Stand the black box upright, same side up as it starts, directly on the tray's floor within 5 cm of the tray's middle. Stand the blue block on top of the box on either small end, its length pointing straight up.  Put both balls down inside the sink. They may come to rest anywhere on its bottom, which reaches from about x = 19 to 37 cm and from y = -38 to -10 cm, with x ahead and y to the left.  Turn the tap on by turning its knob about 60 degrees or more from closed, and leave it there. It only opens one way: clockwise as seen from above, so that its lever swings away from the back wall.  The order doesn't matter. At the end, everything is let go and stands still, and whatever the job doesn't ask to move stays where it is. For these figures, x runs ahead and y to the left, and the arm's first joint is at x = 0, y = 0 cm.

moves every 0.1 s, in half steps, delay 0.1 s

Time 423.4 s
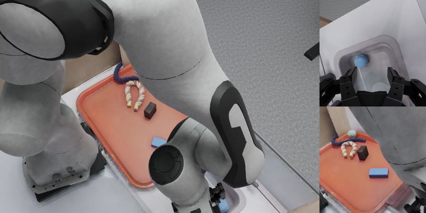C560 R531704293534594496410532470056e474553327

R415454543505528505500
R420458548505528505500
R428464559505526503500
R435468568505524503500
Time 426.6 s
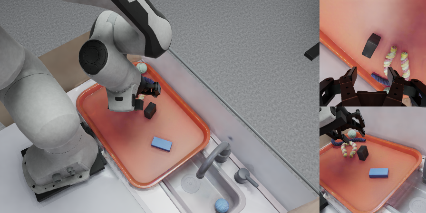C560 R489693378528590534404524514056e437543337

R474516572522504511500
R472518571520504513500
R474520569520504515500
R474522570522504515500
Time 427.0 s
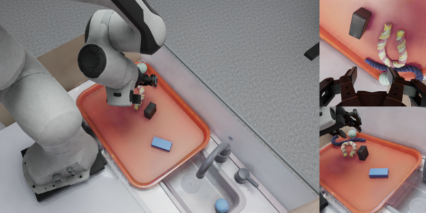C560 R486694389526585546404520517056e438543338

R479522552514502514500
R480522543512502514500
R483520539510502513500
R484516541510502513500
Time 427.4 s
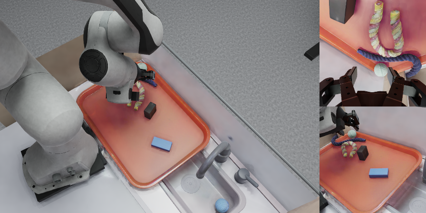C560 R484694396523581554403515519056e439543339

R483516539508500513500
R485516533506500513500
R486516532506500513500
R488516530506500511500
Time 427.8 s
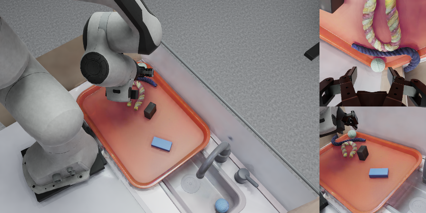C560 R483694399522579557403513519056e440544340

R488516530506500511500
R488516530504500512500
R489518524502502512500
R491516520500502512500
